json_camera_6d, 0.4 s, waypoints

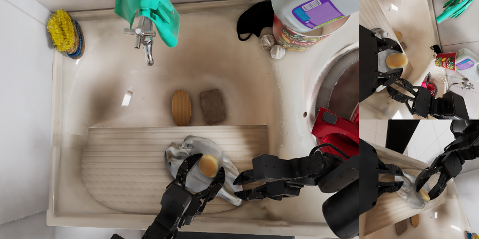R 155 176 811, -56 33 76, -2 -92 39, 18. L 74 115 794, 55 -59 59, 82 51 -25, 54. Camera 850, -16 -10 -98
{"right": {"position": [0.155, 0.176, 0.811], "rotation": [-0.828, -0.200, -0.524, -0.022, -0.921, 0.388], "gripper": 0.018}, "left": {"position": [0.074, 0.115, 0.794], "rotation": [0.153, -0.627, -0.763, 0.823, 0.509, -0.253], "gripper": 0.054}}

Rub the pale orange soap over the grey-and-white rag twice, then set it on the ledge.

{"right": {"position": [0.155, 0.176, 0.811], "rotation": [-0.828, -0.200, -0.524, -0.022, -0.922, 0.387], "gripper": 0.019}, "left": {"position": [0.079, 0.123, 0.789], "rotation": [0.164, -0.626, -0.762, 0.808, 0.529, -0.261], "gripper": 0.013}}
